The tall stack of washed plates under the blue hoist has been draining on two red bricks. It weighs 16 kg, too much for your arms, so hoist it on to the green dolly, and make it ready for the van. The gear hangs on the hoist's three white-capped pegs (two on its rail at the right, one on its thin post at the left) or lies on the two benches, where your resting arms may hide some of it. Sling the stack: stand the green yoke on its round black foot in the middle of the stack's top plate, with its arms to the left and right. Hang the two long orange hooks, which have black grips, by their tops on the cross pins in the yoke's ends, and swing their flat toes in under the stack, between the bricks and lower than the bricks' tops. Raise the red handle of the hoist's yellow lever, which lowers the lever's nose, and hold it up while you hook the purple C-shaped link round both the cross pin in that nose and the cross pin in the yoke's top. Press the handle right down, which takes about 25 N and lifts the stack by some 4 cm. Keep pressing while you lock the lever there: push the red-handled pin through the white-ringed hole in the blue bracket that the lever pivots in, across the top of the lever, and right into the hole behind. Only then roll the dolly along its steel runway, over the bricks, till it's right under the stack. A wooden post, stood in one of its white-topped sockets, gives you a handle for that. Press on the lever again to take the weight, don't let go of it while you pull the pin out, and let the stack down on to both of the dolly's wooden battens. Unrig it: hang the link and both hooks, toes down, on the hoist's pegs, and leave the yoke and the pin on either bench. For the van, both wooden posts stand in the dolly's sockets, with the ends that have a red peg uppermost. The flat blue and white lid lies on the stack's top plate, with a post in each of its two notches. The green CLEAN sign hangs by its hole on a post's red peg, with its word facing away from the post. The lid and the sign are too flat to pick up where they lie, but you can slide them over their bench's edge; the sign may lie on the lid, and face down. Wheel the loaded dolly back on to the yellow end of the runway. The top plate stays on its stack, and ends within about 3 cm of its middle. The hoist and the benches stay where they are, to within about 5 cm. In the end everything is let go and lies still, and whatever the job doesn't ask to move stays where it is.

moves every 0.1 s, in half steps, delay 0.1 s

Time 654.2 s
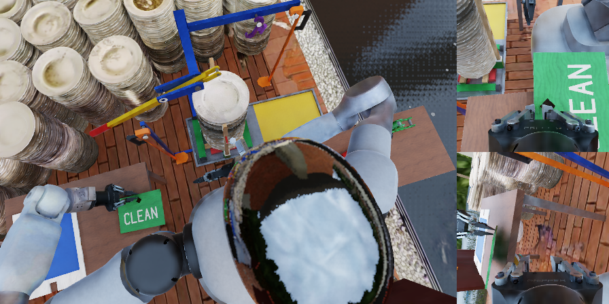C576 R459744280415547476541587526034e598666329 L410742267553584510519500402013e386628187

R456482487491498503500e478524498
R456484487488494505500e476526495
R451480481484492506500
R446478486485492508500
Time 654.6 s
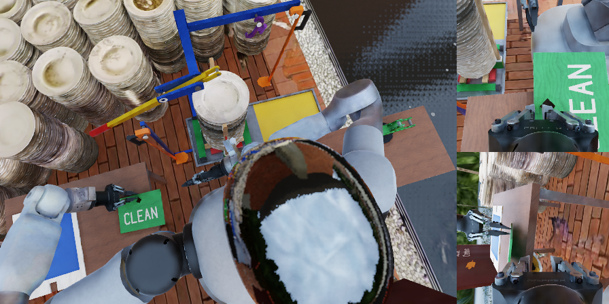C576 R449739276414541468536591519034e592670329 L410742267553584510519500402013e386628187

R457484489488494507500
R468492495489494503500
R474492496489494503500
R475492501491496503500
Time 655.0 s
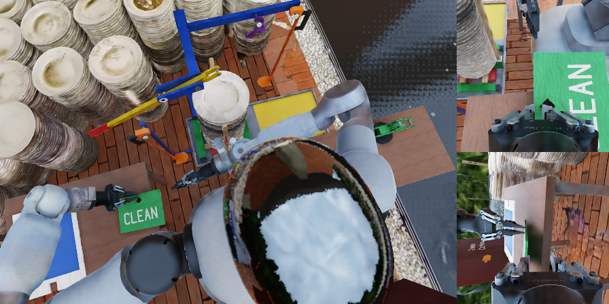C576 R442736273415534460532594512034e585673330 L410742267553584510519500402013e386628187

R480494503493496502500
R485496500493496502500
R487496500495498503500e493512494
R487498500495498503500e493512494
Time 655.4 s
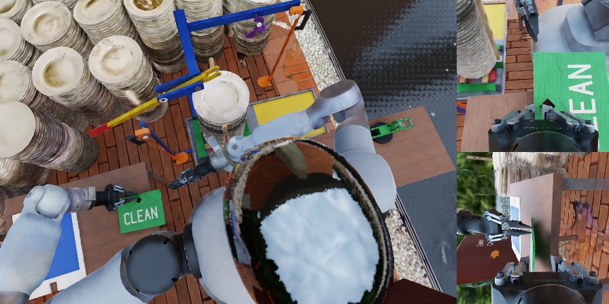C576 R439734273415530457530595509034e582674330 L410742267553584510519500402013e386628187

R489498497496498501500
R487498500496498501500
R490498499
R495500503
